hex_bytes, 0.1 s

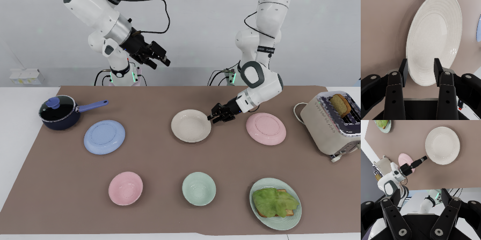R -64 505 614, 67 74 4, -67 57 48, 78. L 163 823 602, -72 70 -5, -70 -72 -5, 40. Camera 886, 1 81 59, 100 -1 0

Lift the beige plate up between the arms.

8008008008008008001C98008008008008008008B4
